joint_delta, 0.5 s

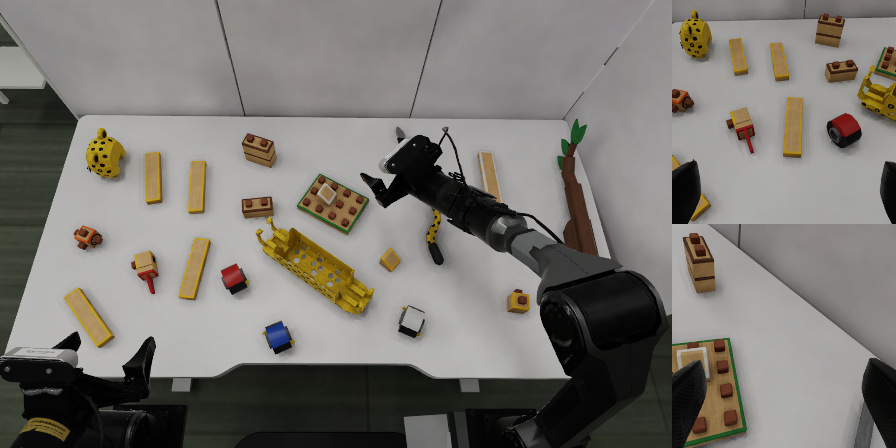R joints 17 109 -61 -56 -20 31, 466 -96 167, 70 54 -47, 68 -71 20, 89. L joints -2 -1 -25 -2 62 0, 110 298 236, 83 -5 -55, -4 -100 3, 99. Camera 4 -2 856, 43 -1 -90, 2 -100 2

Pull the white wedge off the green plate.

R511602463438412538499
